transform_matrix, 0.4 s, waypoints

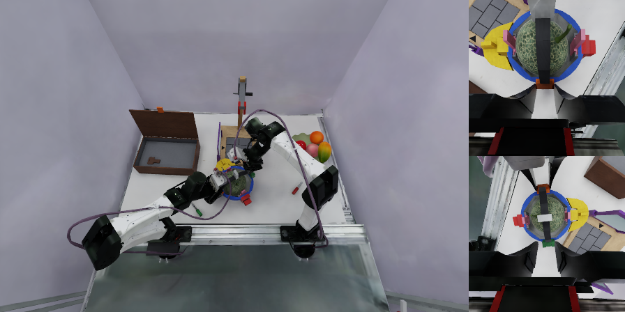R 251 -47 200, -23 52 -82, 91 41 0, 41. L 178 83 97, 40 -70 -59, -86 -50 0, 40. Camera -132 25 973, 50 -2 -87, -1 -100 2
right matrix: -0.343 0.910 -0.233 0.251 0.750 0.415 0.516 -0.047 0.566 0.002 -0.824 0.200; gripper: 0.041
left matrix: 0.300 -0.864 0.405 0.178 -0.510 -0.504 -0.697 0.083 0.806 0.003 -0.592 0.097; gripper: 0.040

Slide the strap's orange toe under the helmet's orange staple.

right matrix: -0.420 0.858 -0.297 0.253 0.703 0.514 0.492 -0.045 0.575 -0.002 -0.818 0.182; gripper: 0.042
left gripper: 0.000
